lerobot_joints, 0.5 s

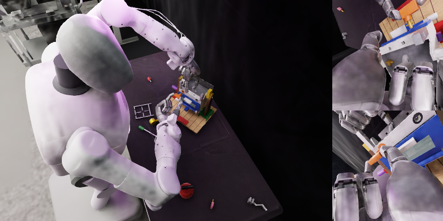R joints 59 -34 -3 87 97 8 -29, 444 63 166, 78 43 45, 47 -88 3, 30, tips -51 -74 196, -49 -115 197, -27 -77 96, -7 -80 91, 11 -88 81. L joints 131 -9 -61 76 6 15 -26, 507 60 205, -39 -35 -85, 73 45 -52, 67, tips -57 57 196, -57 136 197, -27 77 97, -6 80 92, 12 87 83. Camera 120 -559 1063, 22 52 -83, 92 -40 -1
{"right_j1.pos": 58.5, "right_j2.pos": -33.6, "right_j3.pos": -2.7, "right_j4.pos": 86.6, "right_j5.pos": 97.4, "right_j6.pos": 8.0, "right_j7.pos": -28.5, "right_grip.pos": 32, "right_thumb_x.pos": -51.2, "right_thumb_y.pos": -74.3, "right_thumb_z.pos": 196.1, "right_index_x.pos": -48.7, "right_index_y.pos": -115.1, "right_index_z.pos": 196.8, "right_middle_x.pos": -27.1, "right_middle_y.pos": -77.3, "right_middle_z.pos": 96.4, "right_ring_x.pos": -6.6, "right_ring_y.pos": -79.8, "right_ring_z.pos": 91.0, "right_little_x.pos": 11.0, "right_little_y.pos": -87.9, "right_little_z.pos": 81.0, "left_j1.pos": 131.0, "left_j2.pos": -8.7, "left_j3.pos": -61.2, "left_j4.pos": 76.4, "left_j5.pos": 5.7, "left_j6.pos": 14.6, "left_j7.pos": -25.7, "left_grip.pos": 69, "left_thumb_x.pos": -57.2, "left_thumb_y.pos": 57.4, "left_thumb_z.pos": 196.4, "left_index_x.pos": -56.8, "left_index_y.pos": 135.8, "left_index_z.pos": 197.2, "left_middle_x.pos": -27.2, "left_middle_y.pos": 77.1, "left_middle_z.pos": 97.2, "left_ring_x.pos": -6.5, "left_ring_y.pos": 80.5, "left_ring_z.pos": 92.4, "left_little_x.pos": 12.0, "left_little_y.pos": 87.3, "left_little_z.pos": 83.3}

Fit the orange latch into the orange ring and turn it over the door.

{"right_j1.pos": 58.5, "right_j2.pos": -32.7, "right_j3.pos": -2.4, "right_j4.pos": 85.5, "right_j5.pos": 97.9, "right_j6.pos": 7.7, "right_j7.pos": -29.3, "right_grip.pos": 18, "right_thumb_x.pos": -51.2, "right_thumb_y.pos": -74.3, "right_thumb_z.pos": 196.1, "right_index_x.pos": -48.7, "right_index_y.pos": -115.1, "right_index_z.pos": 196.8, "right_middle_x.pos": -27.0, "right_middle_y.pos": -77.2, "right_middle_z.pos": 96.6, "right_ring_x.pos": -6.6, "right_ring_y.pos": -79.9, "right_ring_z.pos": 90.9, "right_little_x.pos": 11.0, "right_little_y.pos": -88.0, "right_little_z.pos": 80.9, "left_j1.pos": 131.4, "left_j2.pos": -8.1, "left_j3.pos": -61.8, "left_j4.pos": 76.3, "left_j5.pos": 6.2, "left_j6.pos": 14.7, "left_j7.pos": -25.2, "left_grip.pos": 72, "left_thumb_x.pos": -57.2, "left_thumb_y.pos": 57.4, "left_thumb_z.pos": 196.4, "left_index_x.pos": -56.5, "left_index_y.pos": 135.2, "left_index_z.pos": 197.2, "left_middle_x.pos": -27.2, "left_middle_y.pos": 77.1, "left_middle_z.pos": 97.2, "left_ring_x.pos": -6.5, "left_ring_y.pos": 80.5, "left_ring_z.pos": 92.4, "left_little_x.pos": 12.0, "left_little_y.pos": 87.4, "left_little_z.pos": 83.1}
